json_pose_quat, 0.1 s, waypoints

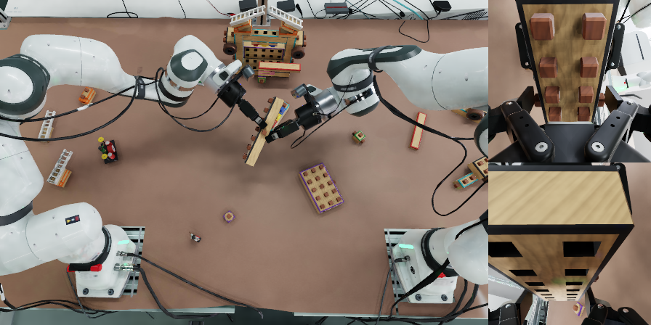R 328 -7 185, -43 87 -25, 49 -1 -87, 64. L 361 4 204, -61 -71 -35, -50 0 87, 83. Camera -49 58 1044, 33 1 -95, 1 -100 -1
{"right": {"position": [0.328, -0.007, 0.185], "rotation": [0.612, -0.711, -0.346, 0.002], "gripper": 0.064}, "left": {"position": [0.361, 0.004, 0.204], "rotation": [0.561, 0.702, -0.429, -0.092], "gripper": 0.083}}

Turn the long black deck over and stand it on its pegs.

{"right": {"position": [0.324, -0.008, 0.186], "rotation": [0.614, -0.709, -0.349, -0.001], "gripper": 0.023}, "left": {"position": [0.361, 0.006, 0.206], "rotation": [0.560, 0.702, -0.430, -0.096]}}
